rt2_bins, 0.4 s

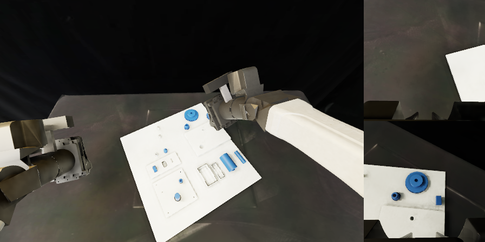R 470 -114 90, 56 32 -77, 51 -86 1, 37. L 329 300 113, 57 9 -82, 15 -99 0, 21. Camera 173 26 553, 56 -3 -83, -7 -100 -1

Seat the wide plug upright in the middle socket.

0 141 120 123 128 126 124 129 128 128 128 128 128 128 180
